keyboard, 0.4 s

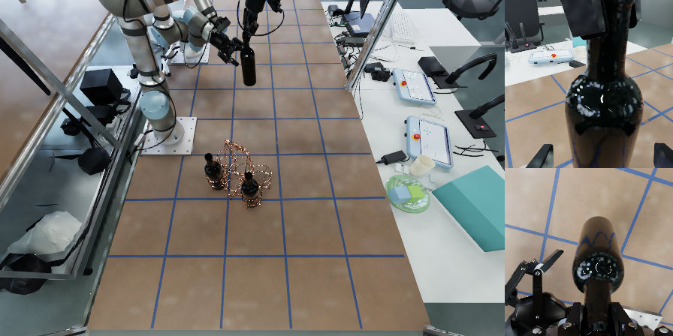R -33 522 941, -29 95 -8, 27 1 -96, 31. L -50 631 950, 78 42 -45, -50 0 -87, 88. Camera 896, -1 87 49, 100 1 0

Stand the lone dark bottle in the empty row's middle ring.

R> r3 x31 L> a7 r5 w4
